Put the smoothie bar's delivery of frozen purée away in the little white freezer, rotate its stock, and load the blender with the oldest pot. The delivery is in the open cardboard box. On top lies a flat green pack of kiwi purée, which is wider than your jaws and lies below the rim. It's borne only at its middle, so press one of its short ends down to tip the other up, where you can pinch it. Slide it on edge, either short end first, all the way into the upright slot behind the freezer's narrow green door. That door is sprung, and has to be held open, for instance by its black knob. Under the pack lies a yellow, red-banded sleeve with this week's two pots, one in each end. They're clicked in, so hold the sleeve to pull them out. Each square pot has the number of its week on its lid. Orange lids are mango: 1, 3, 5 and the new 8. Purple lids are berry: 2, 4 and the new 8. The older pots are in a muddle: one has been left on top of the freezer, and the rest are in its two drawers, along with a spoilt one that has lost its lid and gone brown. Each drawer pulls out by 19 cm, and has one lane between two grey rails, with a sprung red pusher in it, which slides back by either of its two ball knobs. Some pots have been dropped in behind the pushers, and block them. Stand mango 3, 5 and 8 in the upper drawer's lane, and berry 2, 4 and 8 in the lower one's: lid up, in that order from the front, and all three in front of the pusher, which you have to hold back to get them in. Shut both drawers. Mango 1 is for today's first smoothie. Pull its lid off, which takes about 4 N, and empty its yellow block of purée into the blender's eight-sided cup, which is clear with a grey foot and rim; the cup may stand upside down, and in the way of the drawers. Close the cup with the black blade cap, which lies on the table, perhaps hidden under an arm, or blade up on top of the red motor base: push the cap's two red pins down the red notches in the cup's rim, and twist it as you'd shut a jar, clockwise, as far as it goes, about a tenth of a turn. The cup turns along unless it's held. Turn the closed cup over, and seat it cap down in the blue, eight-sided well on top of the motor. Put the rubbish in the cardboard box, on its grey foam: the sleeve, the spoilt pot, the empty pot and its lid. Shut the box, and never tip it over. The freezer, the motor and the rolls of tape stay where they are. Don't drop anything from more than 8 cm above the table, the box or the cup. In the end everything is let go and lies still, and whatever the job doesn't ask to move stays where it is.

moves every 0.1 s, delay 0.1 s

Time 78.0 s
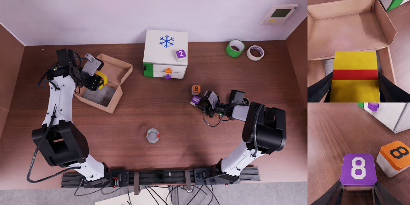C569 R557723337424546545551499586040 L436689353528586542586496450047

R500502499 L467501513501488502490
R500502499 L467501513502488502490
R500502499 L476510511503491501490
L487517509503494501490
L496527504502497499490
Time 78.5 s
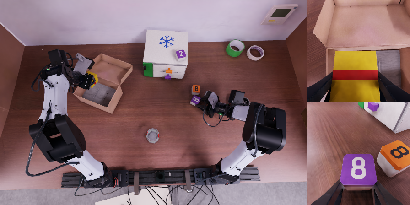C569 R557723337424546545551500586040 L424693356520587546592500460047

L500534498498498498490
L500531497498498498490
L500520498
L500515500
L500513502
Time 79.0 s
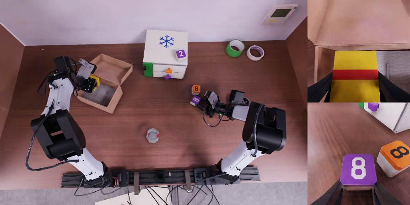C569 R557723337424546545551500586040 L424703356519587545592500461047

L501514502
L501513500
L501511501
L502510501
L502510502
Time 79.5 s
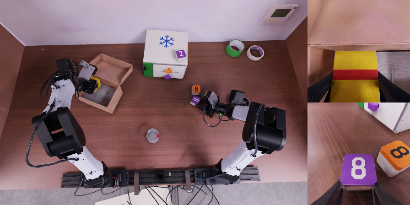C569 R557723337424546545551500586040 L424708357519587546592500462047

L502510501
L502508501
L503505500
L503502500
L503501500
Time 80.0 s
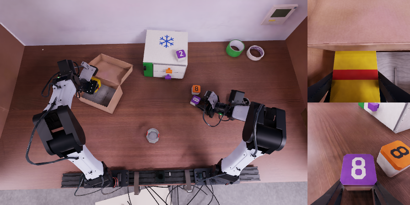C569 R557723337424546545551500586040 L423710357519587545592500462047

L502501500
L503501500
L502500501
L502499501
L502499501
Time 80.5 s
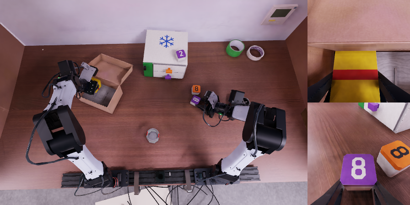C569 R557723337424546545551500586040 L424711357519587545593499463047

L502499501
hold
hold
R500501500500500499521 L501499500501501499514
R500501499500500499521 L501499500500501499507
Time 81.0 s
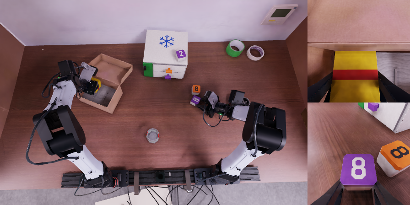C569 R557723337424546545551500586042 L424711357519587546593499463048

R501500500500500500515
R500492505503499501500
R500492505503499501500
R500492505503499501500
R500492505503499501500
R502474511506499500500 L498480505503501501500
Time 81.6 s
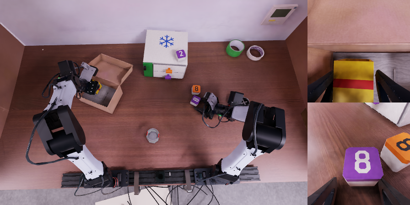C569 R557726336424548544551502586059 L424711357520587546593498463053

R504456518509500499500 L497461510507501503500
R501442519511501498500 L496442512508501503500
R498437516510502498500 L496430510509500504500
R488456513505509499500 L503430507511502503500
R479475515501515500500 L510437504511504502500
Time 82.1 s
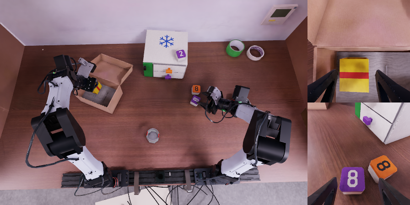C569 R558710340426546549552493585059 L424701357520587544593497463053

R475494510494519502500 L524458498510508499500
R478507505488522504500 L535474496510511498500
R483508507489524504500 L545484492510514497500
R491504505491519503500 L534490491507511498500
R493503506492519502500 L533493489506511497500
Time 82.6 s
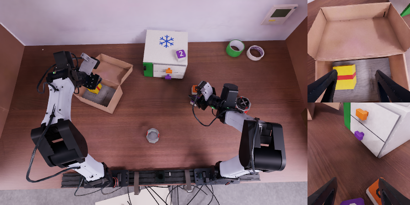C569 R548707346435545562566492575059 L434690356528582550589498454053

R492501509495519501500 L535493489507512497500
R486500510497520501500 L543494487508514496500
R492500507497517501500 L534492490507511497500
R494502507497518501506 L534492489507511496495
R493502508497520501506 L536493489508512496495
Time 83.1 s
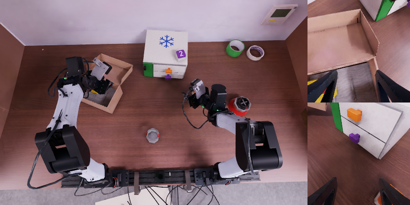C569 R542708349446548570578496563060 L448691352539578549581496442052

R487503509497521501500 L544494486508514495500
R494504507497518501500 L534493488507511497500
R496505509497519501500 L533493488507511496500
R494505512498520501500 L536493488508511496500
R488503514498521501500 L543495485508513495500
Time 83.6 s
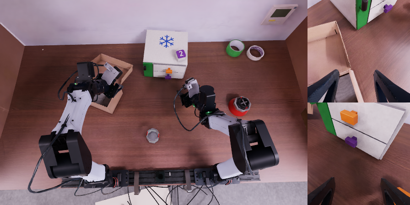C569 R537709351459551576587498549065 L462692348550572548572496431049

R493497515500518501500 L533494487506510496500
R495494517501519502500 L532494487505510496500
R493498515500520501500 L535494487507511495500
R487500515500521501500 L543495484507513495500
R492498512501518501500 L532495486505510496500
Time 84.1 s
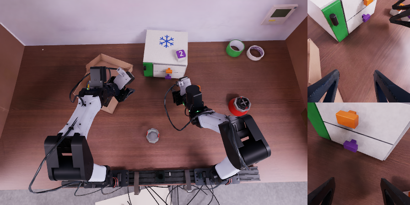C569 R530711354472553580594499533065 L477693344561565544560497420049

R491497515501522501500 L517494491503505497500
R487499518500526501500 L505492496503501498500
R480499521500528502505 L503492497503500499500
R483498523502529502505 L502492497
R493499527504525503500 L502493497
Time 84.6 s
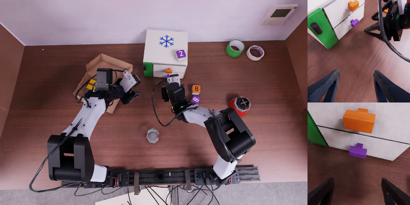C569 R522714359491558581599498513068 L482693342566563541555497417049

R500500527505520503500 L502494498
R505502522504516502500 L501497499
R506502518503511501500
R505501516503508501500
R505501515503506500500
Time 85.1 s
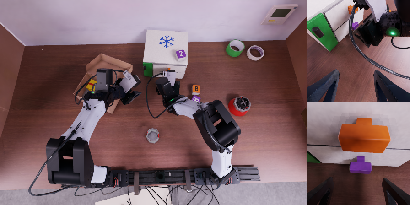C569 R519716367504557582600500496069 L483691341566562543555498417049

R505502514503505500500
R507502513503505500500
R506500514503505500500
R505499515503504500500
R504497513504504500500
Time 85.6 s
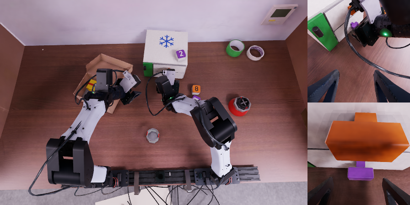C569 R520719370505557582600500494069 L483691341566562543555498417049

R504497509503503500500
R503497507503503500500
R503496507503503500500
R503496507503503500500
R503496507503503500500
R503497505503503500500
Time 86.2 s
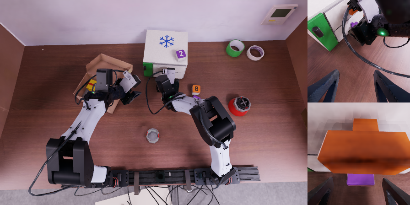C569 R520719371505557582600500493069 L483691341566562543555498417049

R503497503
R503499502
R502499501
hold
hold
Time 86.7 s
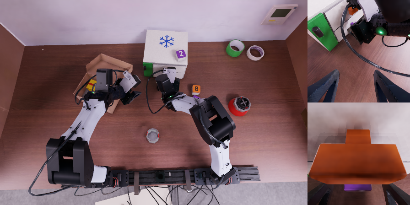C569 R521718372508555583600500491069 L483691341566562543555498417049

hold
hold
R499500500499500500460
R499500500499500500460
R499501500499500500466
R500502499499500500483
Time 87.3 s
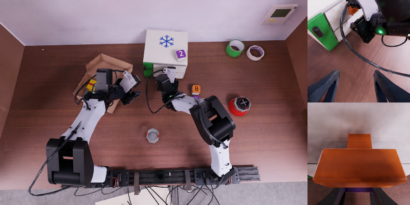C569 R521718373507554584600500491032 L483691341566562543555498417049

R500501499499500500484
R500501499499500500484
R498502486
R495502473
R497503459
R497503446
R496503444
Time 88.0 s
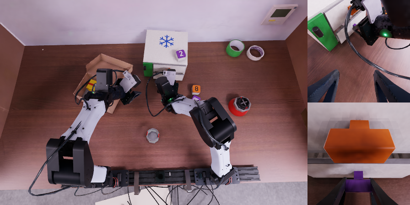C569 R520718368507554584600500491032 L483691341566562543555498417049

R496503443
R496503443
R496503442
R496503442
R496503442
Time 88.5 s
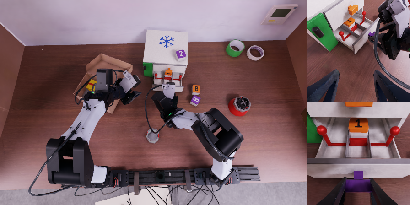C569 R519718350507554584600500491032 L483691341566562543555498417049

R496503445
R498503457
R499503463
R499503466
R499503466
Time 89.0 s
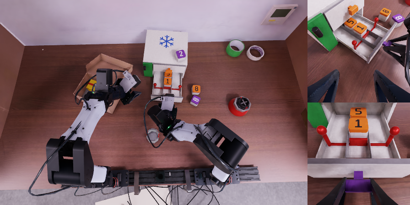C569 R517718336508554584600500490032 L483691341566562543555498417049

R500503468
R501503472
R501503475498499500490
R501503477
R501503477
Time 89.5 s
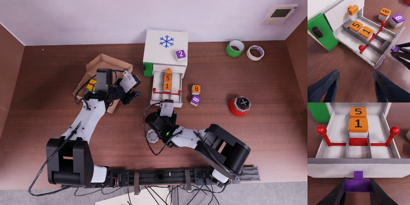C569 R516718329509554584599500490032 L483691341566562543555498417049

R501503477
R501502478
R501503481
R502503485
R502503486
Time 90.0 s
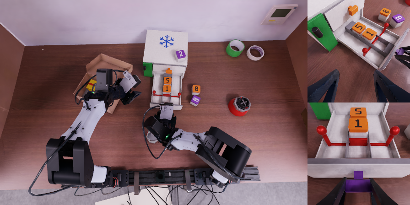C569 R516718326509554584599500490032 L483691341566562543555498417049

R503503486
R502503486
R503503486
R502503487
R503503487
R503503487499498500519
R503503489499498500519
R503502494499499500513
R499497501
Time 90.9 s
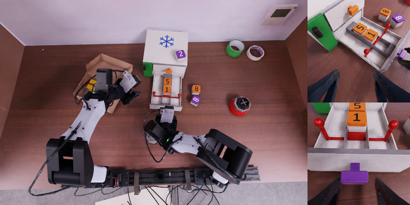C569 R517719322508555583600499491049 L483691341566562543555498417049

R498496502
R498497502
R499479500499500500500
R499460499
R496450516495501504521
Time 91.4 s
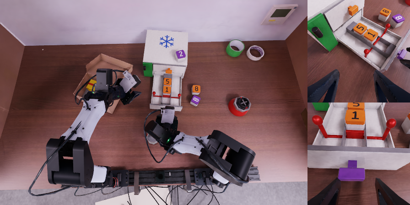C569 R518718320509558581600496492050 L483691341566562543555498417048

R495452534492502506521
R495470546488501506511
R496484548487499505500
R494495541487497503500
R495506540485495501500
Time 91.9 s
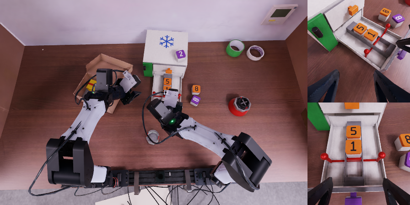C569 R519702333509568573599501487071 L483691341566562543555498417048

R496510542484495501500
R496508542485496501500
R495512541485496502500
R495516538485496503500
R496517531487496502500
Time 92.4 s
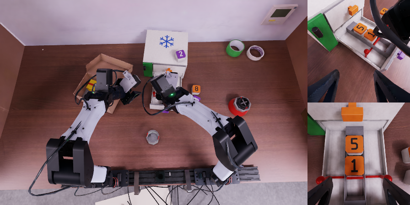C569 R520704348507581558599500488071 L483691341566562543555498417048

R496521522491496502500
R495522516494497501500
R497524513496497501500
R499518512497498500500
R500516511
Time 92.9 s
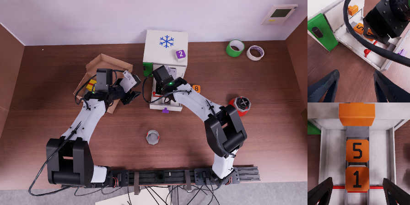C569 R519710353504587549600501491071 L483691341566562543555498417048

R500516510
R500518510
R501518509
R502520508
R504522506
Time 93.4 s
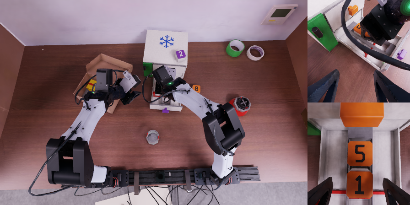C569 R518712354503587550600502491071 L483691341566562543555498417048

R505522505
R506521503497500498500
R506520502497500498500
R506520501497500498500
R506519501496500498500
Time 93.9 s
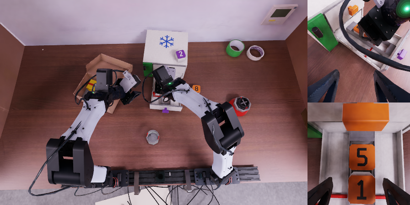C569 R518713356502586551600503491071 L483691341566562543555498417048

R506519501496500497500
R505515501497500498500
R502508501
hold
hold
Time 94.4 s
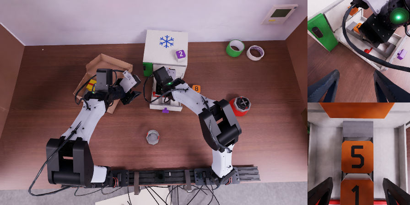C569 R519718356504588548600500491071 L483691341566562543555498417048

hold
R499500498
R498500494
R498500492
R498499490
R496496490501500500500
R495493493
